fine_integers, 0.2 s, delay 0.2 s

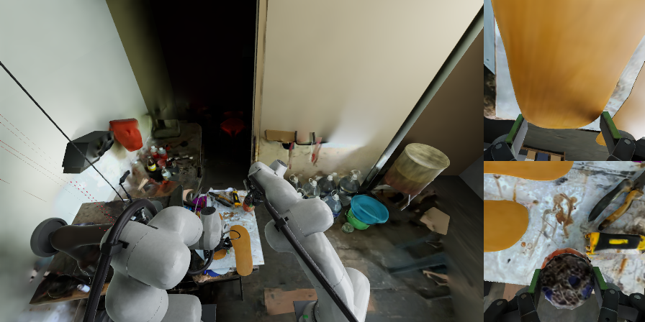R 578 -18 112, -12 51 -85, 97 26 1, 59. L 281 153 46, -24 -8 -97, 40 -92 -2, 84. Camera -114 42 1160, 71 -2 -71, -3 -100 -1
57799,-1783,11243,-16219,-21223,-4757,5941,28109,15319,4560,30216,6297,-3972,8423

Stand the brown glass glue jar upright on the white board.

58356,-1760,11623,-16087,-21277,-4535,1966,31356,16261,3307,30605,5040,-4643,7382
